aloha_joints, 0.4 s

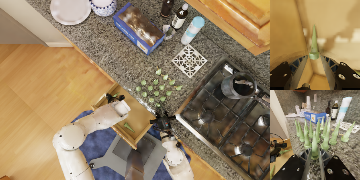R joints -62 -72 39 -108 43 43 -22, 498 140 39, 68 60 -42, 66 -75 0, 17. L joints -1 -33 45 -89 -108 51 37, 382 448 -173, 6 41 -91, -37 -84 -40, 39. Camera 397 250 952, 13 7 -99, 51 -86 0
[-0.021, -0.570, 0.788, -1.560, -1.880, 0.884, 0.639, 0.45, -1.090, -1.249, 0.673, -1.892, 0.758, 0.742, -0.386, 0.20]

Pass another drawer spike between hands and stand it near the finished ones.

[-0.017, -0.583, 0.800, -1.541, -1.875, 0.877, 0.624, 0.00, -1.067, -1.226, 0.641, -1.889, 0.801, 0.713, -0.413, 0.45]
